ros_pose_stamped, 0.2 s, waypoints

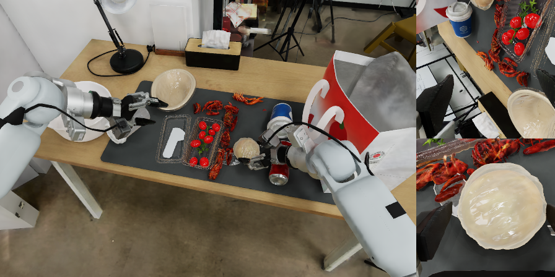R 631 -53 36, 40 65 -64, 86 -51 1, 88. L 601 210 191, 49 -70 -53, -14 53 -84, 78. Camera 136 -28 753, 58 12 -80, 20 -98 0
right_pose: {position: {x: 0.6314, y: -0.0534, z: 0.0355}, orientation: {x: -0.786, y: -0.451, z: -0.371, w: 0.204}}
right_gripper: {position: 0.0880}
left_pose: {position: {x: 0.6006, y: 0.2095, z: 0.1908}, orientation: {x: -0.181, y: 0.854, z: -0.449, w: 0.189}}
left_gripper: {position: 0.0783}

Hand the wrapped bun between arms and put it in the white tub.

right_pose: {position: {x: 0.6395, y: -0.0458, z: 0.0278}, orientation: {x: -0.786, y: -0.448, z: -0.376, w: 0.200}}
right_gripper: {position: 0.0824}
left_pose: {position: {x: 0.6004, y: 0.2094, z: 0.1909}, orientation: {x: -0.181, y: 0.854, z: -0.450, w: 0.189}}
left_gripper: {position: 0.0779}
